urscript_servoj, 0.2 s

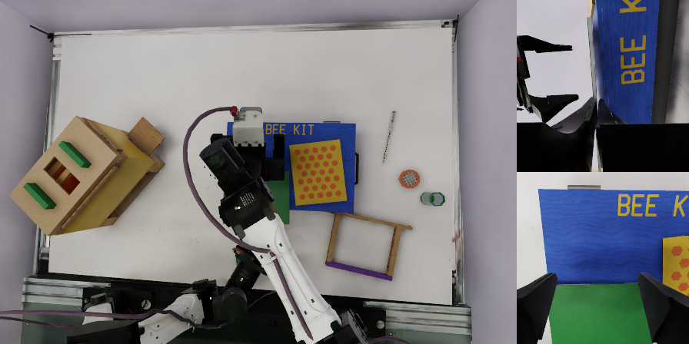R joints 35 109 99 -48 16 29, 397 -76 146, 56 5 -83, 2 -100 -5, 90. L joints -78 119 48 59 -49 81, 243 -88 100, 88 -46 -14, -12 7 -99, 4. Camera 327 -194 896, 5 13 -99, 4 -99 -13
servoj([0.6139, 1.9050, 1.7211, -0.8415, 0.2795, 0.5110]) # right
rq_move(29) # right
servoj([-1.3667, 2.0710, 0.8305, 1.0374, -0.8555, 1.4113]) # left
rq_move(246) # left

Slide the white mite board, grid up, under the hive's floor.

rq_move(30) # right
servoj([-1.3669, 2.0435, 0.8198, 1.0252, -0.8526, 1.4085]) # left
rq_move(255) # left
